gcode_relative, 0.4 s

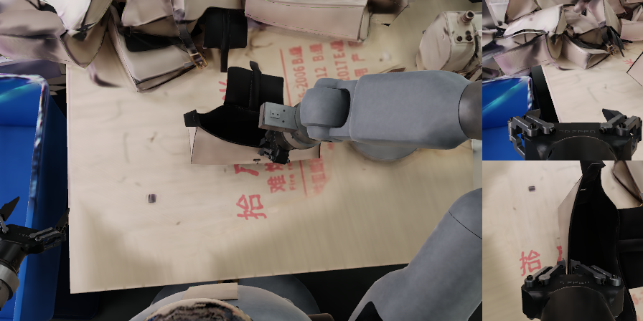R 368 -102 139, 6 34 -94, 98 -18 0, 9. L 295 331 162, 76 -24 -60, -30 -95 1, 102. Camera 83 -38 1264, 23 -2 -97, -9 -100 0

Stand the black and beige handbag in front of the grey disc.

T1 G91 G1 X-34.1 Y-44.6 Z2.6 A-0.4 B-0.3 C2.0 S0.0
